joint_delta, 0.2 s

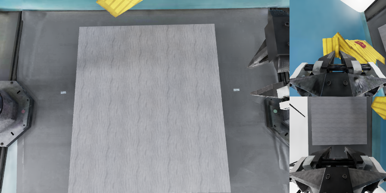R joints -4 -38 27 3 72 -4, 7 -214 300, 0 50 -87, 100 0 0, 51. L joints 26 2 -43 19 63 58, 260 52 563, 64 -68 -35, -45 4 -89, 14. Camera -176 -11 790, 29 3 -96, 1 -100 -2

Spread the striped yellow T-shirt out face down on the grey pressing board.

R500500500500500500499 L611462552284460672486
